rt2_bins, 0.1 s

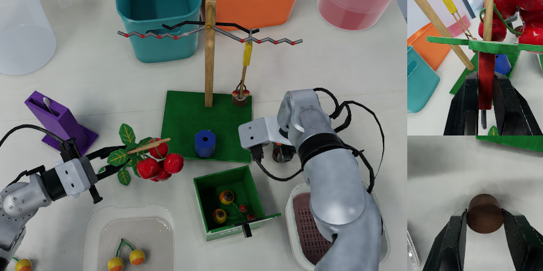R 362 -211 27, -1 0 -100, 100 3 -1, 32. L 335 75 138, 43 -89 -13, -81 -32 -49, 12. Camera 80 -32 682, 45 -4 -89, -9 -100 0

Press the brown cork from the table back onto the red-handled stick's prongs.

0 127 133 145 130 123 137 219 128 128 128 128 128 128 255
